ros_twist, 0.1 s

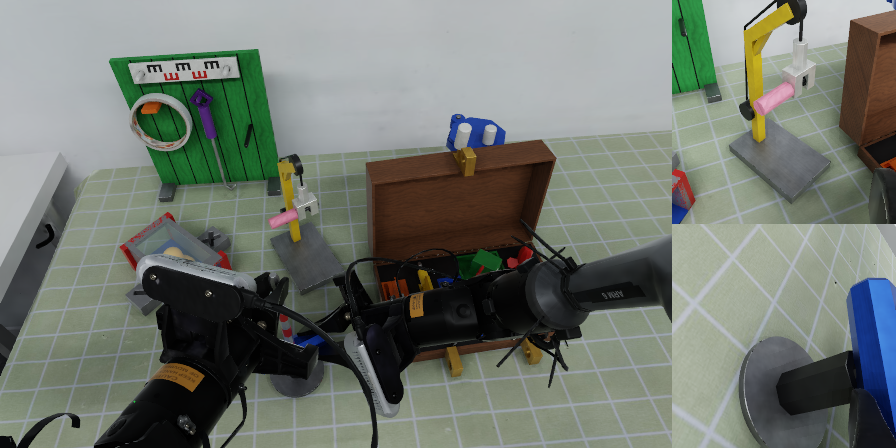R 294 84 67, 8 88 -47, 62 32 71, 24. L 280 113 198, 88 -34 -34, -36 -93 0, 10. Camera 18 34 588, 66 3 -75, -1 -100 -5

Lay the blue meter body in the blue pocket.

right_twist: {linear: {x: -0.003, y: -0.002, z: 0.000}, angular: {x: 0.01, y: 0.04, z: 0.04}}
right_gripper: {position: 0.000}
left_twist: {linear: {x: -0.001, y: -0.001, z: 0.025}, angular: {x: 0.00, y: 0.00, z: 0.00}}
left_gripper: {position: 0.000}
